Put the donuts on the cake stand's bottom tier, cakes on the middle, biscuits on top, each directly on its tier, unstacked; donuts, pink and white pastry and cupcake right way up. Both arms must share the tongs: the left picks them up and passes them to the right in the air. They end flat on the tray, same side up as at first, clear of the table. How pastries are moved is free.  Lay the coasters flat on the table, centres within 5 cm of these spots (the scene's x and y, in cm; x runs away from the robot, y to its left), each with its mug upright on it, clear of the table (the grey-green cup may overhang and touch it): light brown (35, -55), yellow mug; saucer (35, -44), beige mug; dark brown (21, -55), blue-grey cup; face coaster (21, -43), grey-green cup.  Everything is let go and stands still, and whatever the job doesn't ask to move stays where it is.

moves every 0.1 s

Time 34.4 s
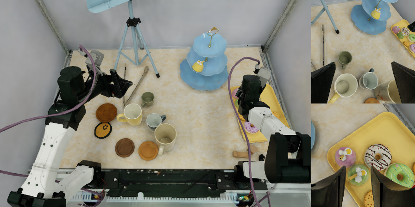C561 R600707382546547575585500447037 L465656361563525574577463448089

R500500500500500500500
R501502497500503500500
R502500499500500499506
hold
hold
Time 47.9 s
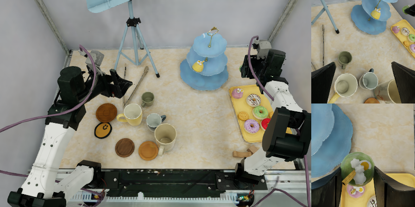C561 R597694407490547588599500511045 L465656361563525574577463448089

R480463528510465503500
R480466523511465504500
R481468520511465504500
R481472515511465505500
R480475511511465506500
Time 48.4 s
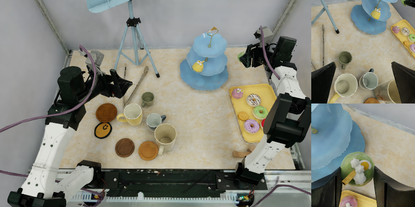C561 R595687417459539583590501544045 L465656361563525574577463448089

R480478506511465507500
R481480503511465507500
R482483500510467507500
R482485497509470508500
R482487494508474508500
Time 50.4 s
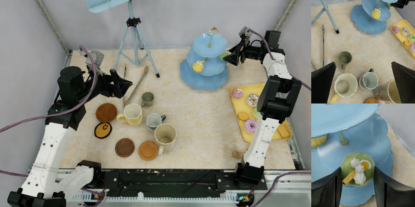C561 R576697427417526550552503585045 L465656361563525574577463448089

R488497503504495501500
R489499503503495501500
R490499503504496501500
R491496503504496501500
R492496503504496501500
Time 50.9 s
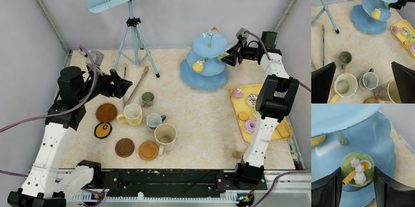C561 R575699428417526549551503586045 L465656361563525574577463448089

R491499502503495501500
R491500503503495501500
R492498502503496501500
R493495500503496502500
R494494499502497502500
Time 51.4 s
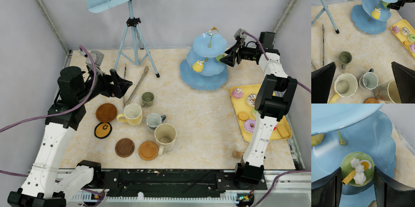C561 R573701429416527548550502587044 L465656361563525574577463448089

R495494499502497502500
R495494499502497502500
R495494499502497502500
R495494499502497502500
R495494499502497502500
R495494499502497502500
R495494499502497502500
R495494499502497502500
R496494500502497502500
R497495500502498502500
R498496500
R499498499
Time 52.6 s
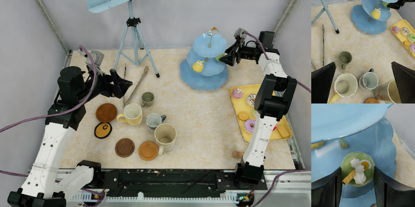C561 R572700429415525546548501588044 L465656361563525574577463448089

hold
hold
hold
R500500499500500500517
R500500499500500500517
R500500498499500500514
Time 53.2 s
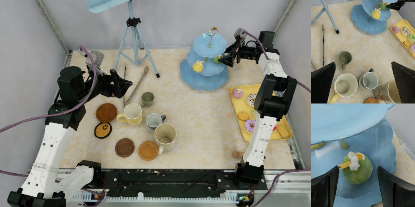C561 R572699429415524546548501588060 L465656361563525574577463448089

hold
hold
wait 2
R503492497499501501500
R507484495
R512476493501502502500
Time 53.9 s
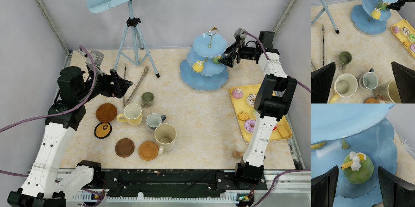C561 R572700428414524546548502588061 L465656361563525574577463448089

R516468491502503502500
R526460487503505503500
R536451482504508503500
R541450476503507503500
R541456472501505502500
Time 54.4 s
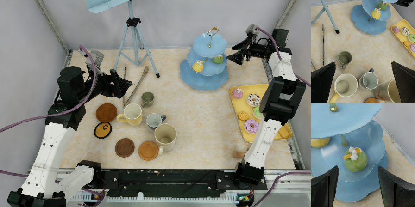C561 R582689425417521551552501585061 L465656361563525574577463448089

R534475468499504500500
R528490464497505498500
R517507459495504494500
R510517456494504491500
R507519463494503489500
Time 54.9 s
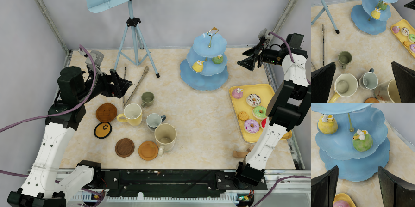C561 R590688413419525553555503583061 L465656361563525574577463448089

R508525464493503487505
R512528463493504486505
R513524469494504488500
R515521470494504488500
R517517473495503488500
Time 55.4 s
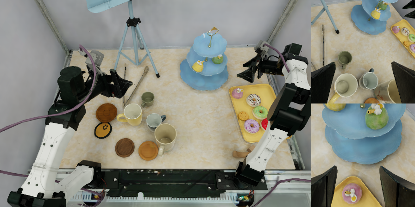C561 R591697403423536552557503582065 L465656361563525574577463448089

R516519472494503488500
R516520472493503489500
R514523476494503490500
R512525479495502491500
R511527483496502492500
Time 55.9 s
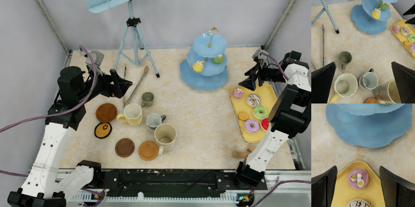C561 R594705396426545550557504582065 L465656361563525574577463448089

R511526488498502493500
R511517493499502494500
R510516495500502495500
R510516497500502495500
R509517496499503496500
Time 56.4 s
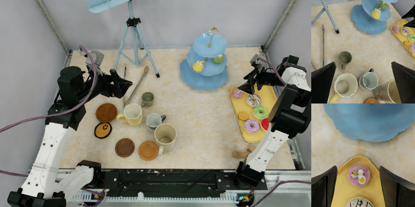C561 R594711395427547550557502582065 L465656361563525574577463448089

R509518495498503496500
R509517495498503497500
R508518495498503497500
R508519495497503497500
R508520495497502497500
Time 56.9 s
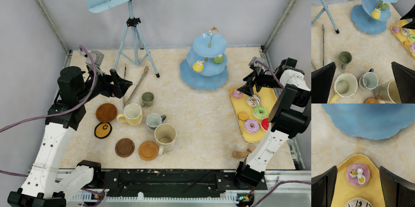C561 R594714395428547550557500582065 L465656361563525574577463448089

R508519495497502498500
R508518495496503498500
R507517494496503498500
R507515493496503498500
R507513493496503498500
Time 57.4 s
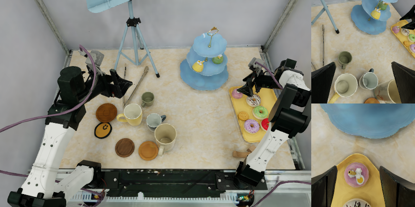C561 R594715396428547551557499582065 L465656361563525574577463448089

R507512493496503498500
R507512494496503498500
R507512493496503499500
R507512493496503499500
R506512493495503499500
